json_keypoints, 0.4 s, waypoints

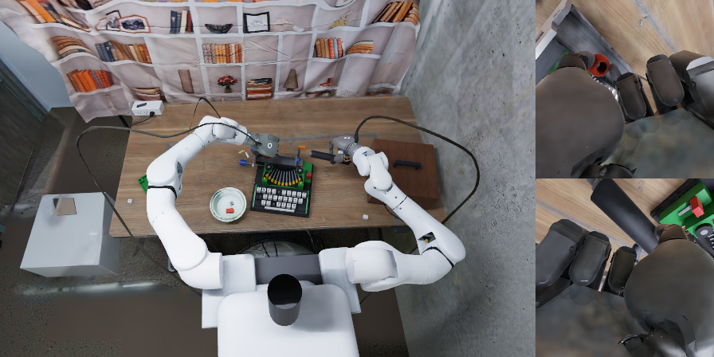R 515 -248 200, 2 11 -99, -98 20 0, 26, tips -47 -147 233, -47 -183 233, -14 -138 140, 5 -143 133, 20 -150 124. L 585 16 142, 50 4 -87, 6 -100 -1, 22, tips -64 152 219, -64 184 220, -32 150 130, -9 154 129, 2 168 111. Camera -173 44 1332, 47 -2 -88, -6 -100 -1
{"right": {"points": [512.4, -261.3, 319.0, 537.4, -252.7, 199.7, 491.9, -243.2, 199.9], "thumb": [-46.7, -146.6, 232.5], "index": [-46.8, -183.4, 233.3], "middle": [-14.2, -138.3, 140.1], "ring": [4.9, -143.2, 133.3], "little": [20.4, -149.9, 123.8]}, "left": {"points": [525.6, 11.4, 246.1, 586.4, -4.8, 141.7, 583.7, 37.1, 142.1], "thumb": [-63.6, 152.2, 219.2], "index": [-63.6, 183.6, 219.7], "middle": [-32.4, 150.2, 130.2], "ring": [-9.5, 153.7, 128.6], "little": [2.3, 168.0, 110.8]}}

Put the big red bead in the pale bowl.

{"right": {"points": [564.5, -102.1, 296.8, 586.7, -91.0, 177.7, 547.3, -83.4, 177.8], "thumb": [-46.7, -146.5, 232.5], "index": [-47.1, -184.0, 233.5]}, "left": {"points": [455.9, 106.6, 290.6, 491.8, 110.2, 174.8, 481.1, 144.3, 178.1], "little": [2.2, 168.1, 110.8]}}
